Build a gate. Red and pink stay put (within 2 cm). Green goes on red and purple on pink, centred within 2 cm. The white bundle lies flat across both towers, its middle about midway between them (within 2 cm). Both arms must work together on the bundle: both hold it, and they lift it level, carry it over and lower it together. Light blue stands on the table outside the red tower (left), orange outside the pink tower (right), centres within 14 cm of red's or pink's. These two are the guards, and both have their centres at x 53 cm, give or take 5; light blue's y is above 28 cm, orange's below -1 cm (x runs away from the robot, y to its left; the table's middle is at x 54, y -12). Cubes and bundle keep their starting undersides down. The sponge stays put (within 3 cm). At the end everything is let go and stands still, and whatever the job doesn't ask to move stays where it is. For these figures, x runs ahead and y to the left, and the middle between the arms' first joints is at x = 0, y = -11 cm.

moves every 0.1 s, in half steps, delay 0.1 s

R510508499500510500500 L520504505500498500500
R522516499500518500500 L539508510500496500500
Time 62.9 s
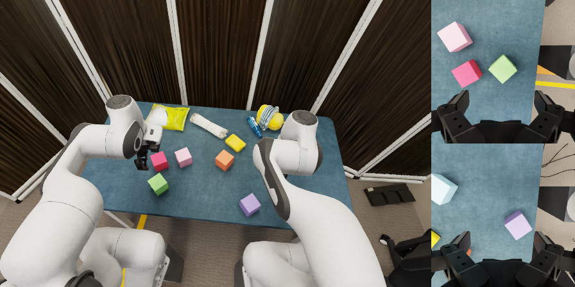C557 R557707350500600498490498400085e546619234 L431703364501600501494501400085e422620245

R538528498500532500500 L567514516500492500500
R550538497502542500500 L590520523500488500500
R558548496502548498500 L600526526498484498500
R558552494500550498500 L604528528498482498500
R558554494500550498500 L602528530496482498500
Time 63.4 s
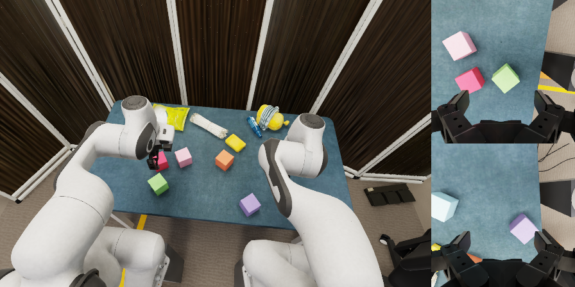C557 R564710350499600499471499404085e544619236 L442704366500600502499502400085e423618248

R558554494500552498500 L600526532496482498500
R556552495500550498500 L602526532496482496500
R554550495500548498500 L602526532496482496500
R546542493500540498500 L604526532496482496500
R540536494500534498500 L604526532496482498500
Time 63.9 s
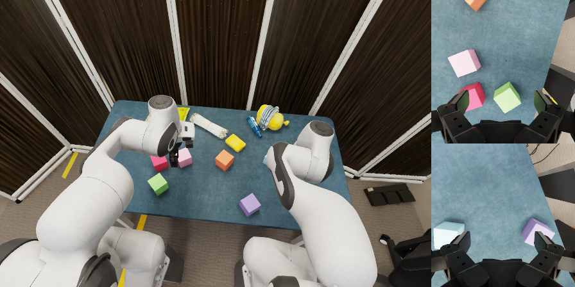C557 R573717350499600500444500417085e541617240 L459708370500600502509502400085e426615258

R526526494500522498500 L604526530496480498500
R516520495500514498500 L606528530496480496500
R508514496500508498500 L606528530496480496500
R506512496 L606528530496482496500
R506512496 L606528530496482496500
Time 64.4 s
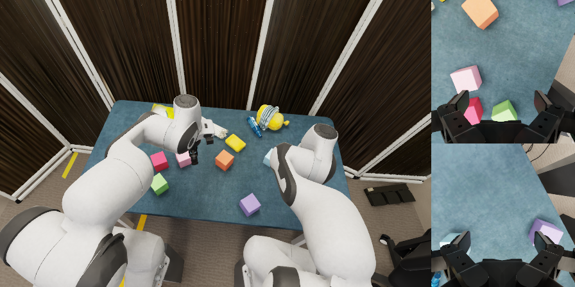C557 R577720350499600500436500423085e541616243 L476712374499600502519502402085e430612269

R506512496 L606528532496482496500
R506512496 L606530532496482496500
R506512496 L604530532498482498500
R506512496 L602530532498482500500
R506512494 L602530534498482500500
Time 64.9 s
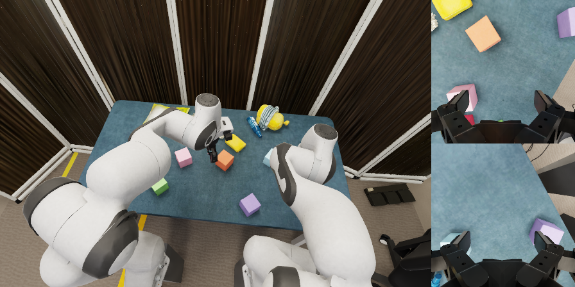C557 R577720350499600500435500424085e541616243 L494715378501600501530501405085e434612281

R506508496 L602530534498482500500
R504504498 L602530534498482500500
L604532534498482500500
L604532534496482500500
L606532536496482500500
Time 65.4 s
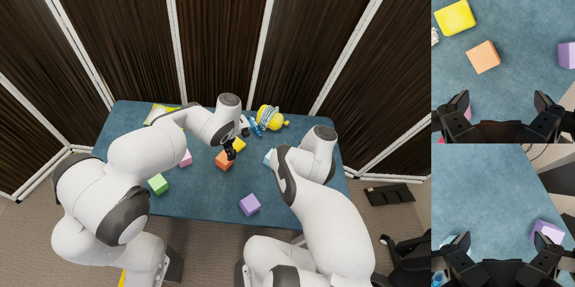C557 R577721350500600500435500424085e541616243 L510719382500600502540501408085e438614295

L606532536496482500500
L604532534496482500500
L604532532496482500500
L602532530496482502500
L600532530496482502500
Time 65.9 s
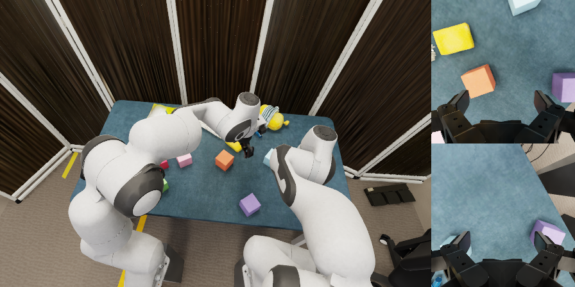C557 R577721350500600500435500424085e541616243 L528723387502600502549501413085e444619310

L600532530496482504500
L598532532496482504500
L596534534496482504500
L596536534496482504500
L594542534496482504500
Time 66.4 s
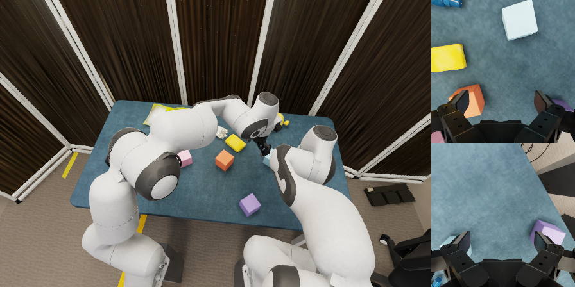C557 R577721350500600500435500424085e541616243 L546726390502600502558500418085e452627321

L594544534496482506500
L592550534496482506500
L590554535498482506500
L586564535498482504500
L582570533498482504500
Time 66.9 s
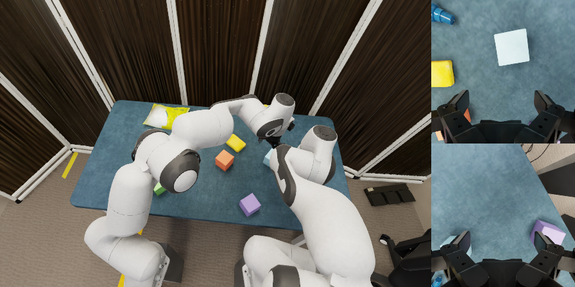C557 R577721350500600500435500424085e541616243 L562733394502600500565499424085e464639329

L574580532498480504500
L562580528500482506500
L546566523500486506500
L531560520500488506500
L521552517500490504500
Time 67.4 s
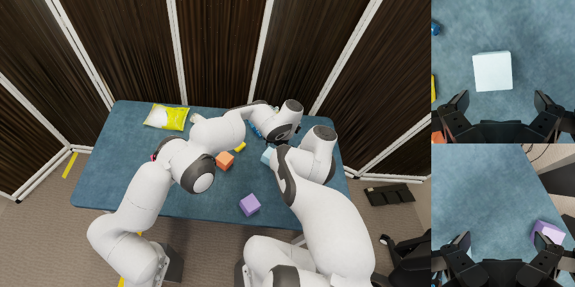C557 R577721350500600500435500424085e541616243 L573745397501600499572499431085e474653334

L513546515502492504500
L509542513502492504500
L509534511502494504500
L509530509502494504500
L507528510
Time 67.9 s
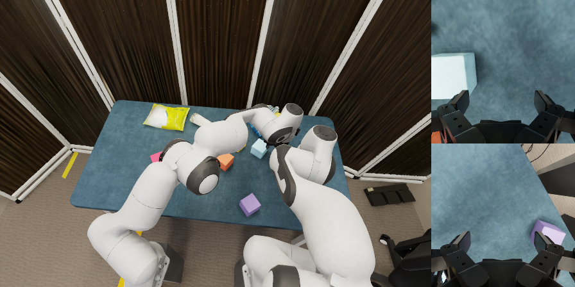C557 R577721350500600500435500424085e541616243 L575752398501600499575499434085e477659335

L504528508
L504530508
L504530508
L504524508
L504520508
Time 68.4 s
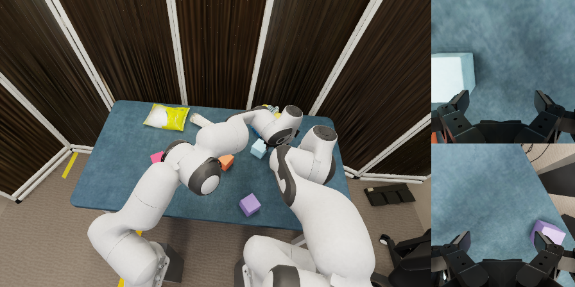C557 R577721350500600500435500424085e541616243 L575755398500600498576499434085e478661335

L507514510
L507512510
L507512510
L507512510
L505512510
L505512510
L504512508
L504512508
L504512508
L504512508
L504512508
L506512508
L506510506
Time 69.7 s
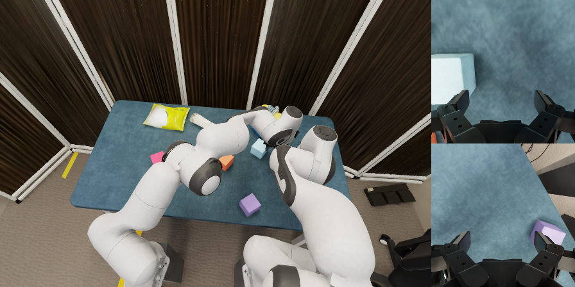C557 R577721349500600500435500424085e541616243 L575756399499600499576500435085e478662335

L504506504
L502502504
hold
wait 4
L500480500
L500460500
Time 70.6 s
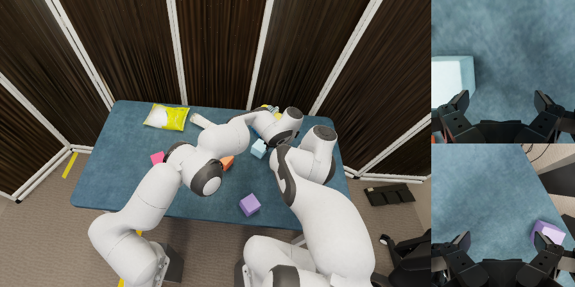C557 R577721349500600500435500424085e541616243 L576757399499600500576500435085e479663335

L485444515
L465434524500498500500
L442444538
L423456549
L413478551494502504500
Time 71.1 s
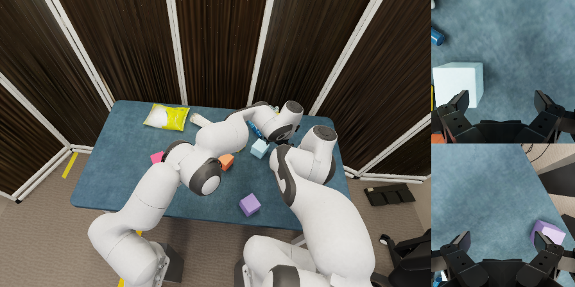C557 R577721349500600500435500424085e541616243 L575750405501600503578501437085e477662336

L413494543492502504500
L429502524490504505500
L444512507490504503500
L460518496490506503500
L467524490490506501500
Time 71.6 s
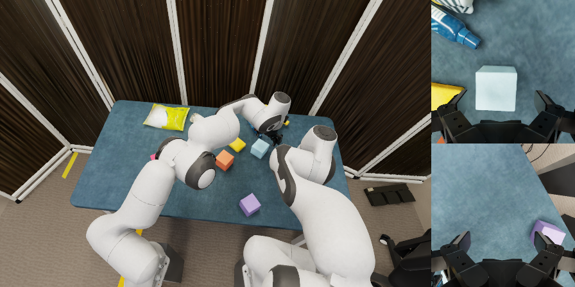C557 R577721349500600500435500424085e541616243 L564750417500600504579503438085e473661339

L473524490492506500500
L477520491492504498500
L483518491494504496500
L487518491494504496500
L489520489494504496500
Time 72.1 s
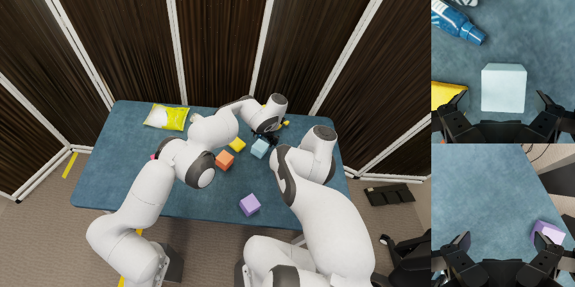C557 R577721349500600500435500424085e541616243 L561754417498600503579504438085e473662340

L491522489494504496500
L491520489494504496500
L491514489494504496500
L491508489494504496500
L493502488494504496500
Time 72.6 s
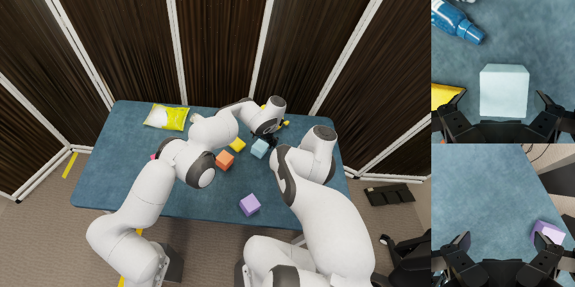C557 R577721349500600500435500424085e541616243 L560757417498600503579503438085e473663340

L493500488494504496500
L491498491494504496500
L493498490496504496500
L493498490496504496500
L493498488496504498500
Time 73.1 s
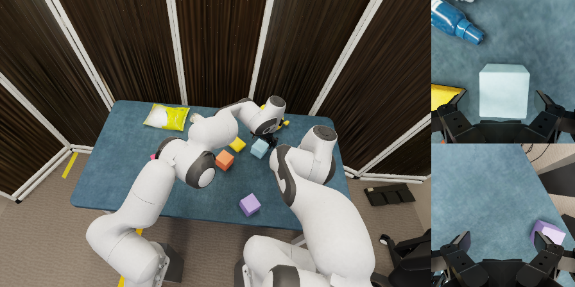C557 R577721349500600500435500424085e541616243 L561757417498600502578503438085e473663340

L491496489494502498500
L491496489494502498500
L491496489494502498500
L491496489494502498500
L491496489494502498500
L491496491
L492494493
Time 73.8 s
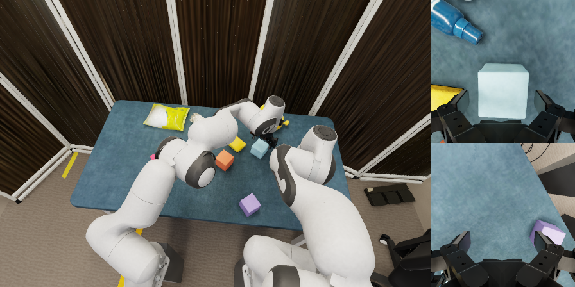C557 R577721350500600500435500424085e541616243 L560758417499600501578501437085e473663341

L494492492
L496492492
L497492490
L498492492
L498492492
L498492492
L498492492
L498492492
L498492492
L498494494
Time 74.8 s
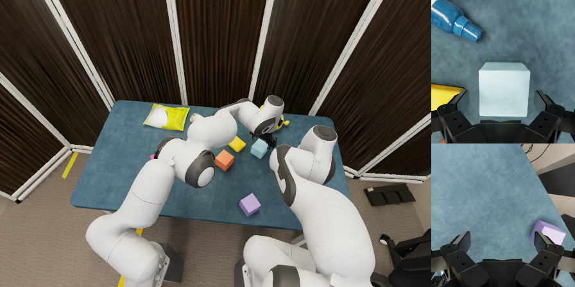C557 R577721350500600500435500424085e541616243 L560758416500600500578500437085e472662341

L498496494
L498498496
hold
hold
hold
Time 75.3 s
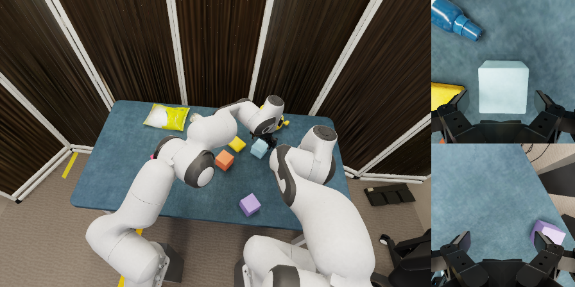C557 R577721350500600500435500424085e541616243 L560757416499600500577500437085e472662340

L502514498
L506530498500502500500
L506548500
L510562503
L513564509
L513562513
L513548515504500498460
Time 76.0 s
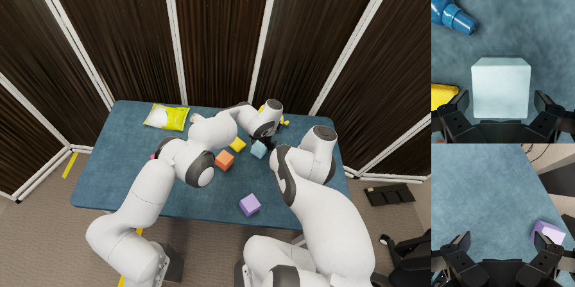C557 R577721350500600500435500424085e541616243 L559763414498600498577500436085e472663341

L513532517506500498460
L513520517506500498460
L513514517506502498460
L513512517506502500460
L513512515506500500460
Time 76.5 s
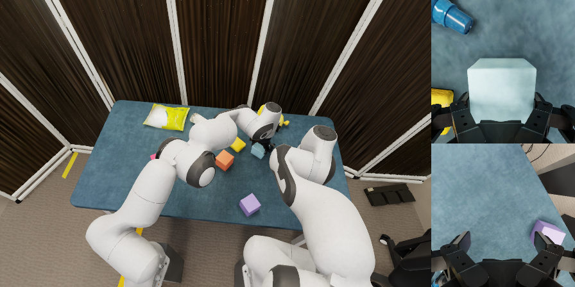C557 R577721350500600500435500424085e541616243 L559767414499600498577499436066e473665342

L509490513506498500460
L505466510
L491440509506494500490
L474420508504490500490
L460414502502488502490
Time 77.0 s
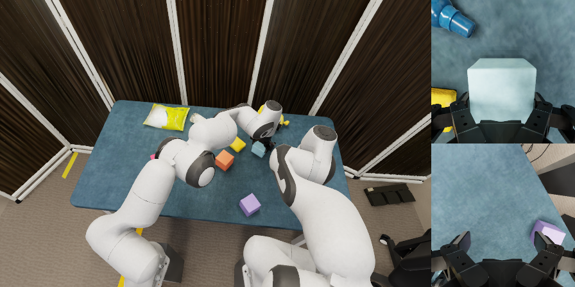C557 R577721350500600500435500424085e541616243 L560763415500600499577499436066e472663341

L436422498502484502490
L419434493500482504490
L413446489500482504490
L405460488500482504490
L403468488502482502490
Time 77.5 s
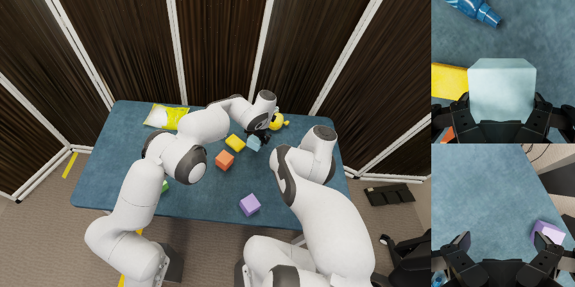C557 R577721350500600500435500424085e541616243 L549749415500600499581499441066e465650338

L405476490504482500490
L403480490504480500490
L401484490504480500490
L405486490504482500490
R481506513 L405486492504482500490
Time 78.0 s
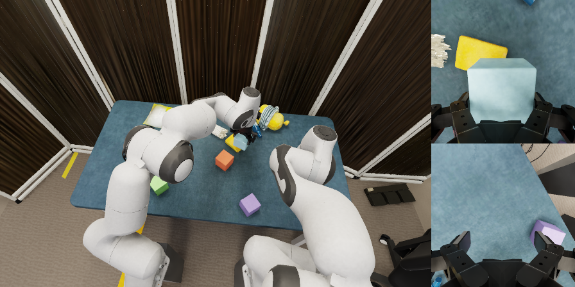C557 R577721350500600500435500424085e541616243 L531745414499600498586500449066e456638334

R462510526 L407488492506482500490
R446516539 L411488493506484498490
R427520551 L411488493506484498490
R415524559 L411488493504484498490
R412524566 L412488495504486498490
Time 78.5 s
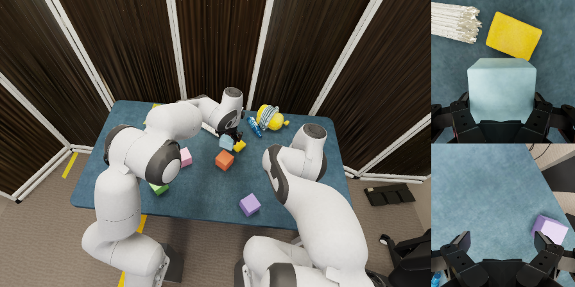C557 R571723354502600501435502424085e541615246 L512744413499600498591500458066e448630328

R412524568 L412488497506486498490
R412524570 L412486499506488498490
R414524567498500506500 L414486499506488498490
R412526570496500506500 L416486499506488498490
R410526570496500506500 L416486501506488498490
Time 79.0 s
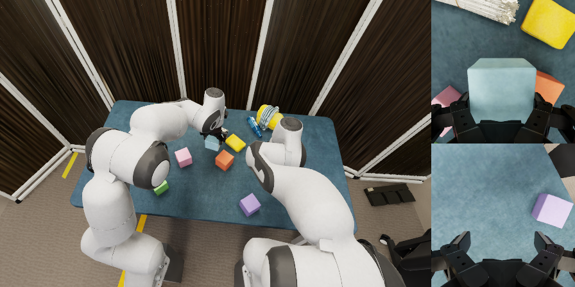C557 R557727364503600501435502424085e543613256 L494743411498600498594501467066e441624322

R410526570498502506500 L418486501506490498490
R410526570 L418486503506490498490
R410526568 L418486505506490498490
R412526568 L416486505506490498490
R412526568 L416486505506488498490
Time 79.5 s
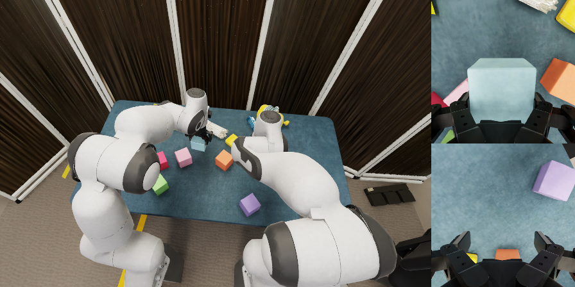C557 R542731374502600501435502424085e544612269 L476742410498600498597501475066e436620317

R412528568 L416486507506488498490
R414530567 L418486507506490498490
R416534569 L418484509506490498490
R420536569 L418484509506490498490
R422544569 L416486509506490498490
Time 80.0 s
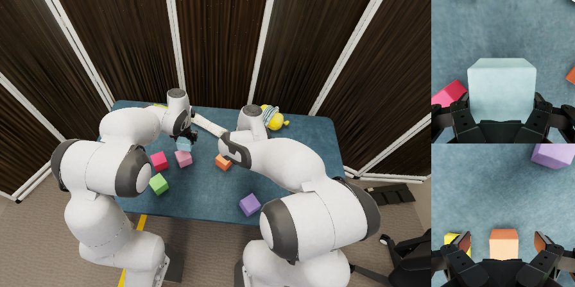C557 R527735384500600501434501425085e544613282 L458741409499600497599501483066e432617312

R424550567 L417486511506490498490
R430562562 L417486511506490498490
R435572558 L417486511506490498490
R449584547 L417486513506490500490
R460592539 L417486513506490500490
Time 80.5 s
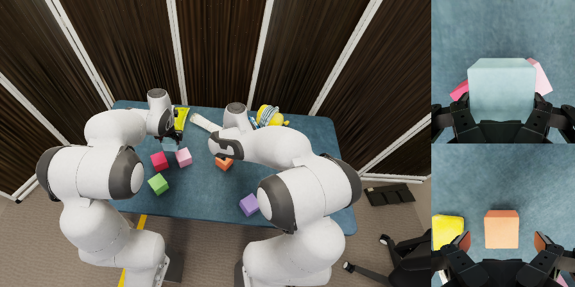C557 R515743393500600501434500425085e545616297 L440740407499600497600500492066e428616308

R476586530 L417486515506488500490
R487576521 L415486515506490500490
R495550518 L413488515506490500490
R499528516 L413492515506490500490
R499510514 L413496515506490500490
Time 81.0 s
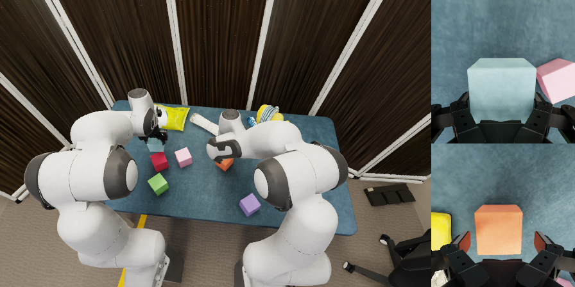C557 R511756396499600499434499425085e545622309 L423739406499600497600501500066e425615306

R499502512 L413502517506490500490
R499502510 L415510517506490500490
R498504508 L415520519504490500490
R500504506 L421536521504490502490
R500504506 L425552525504490502490
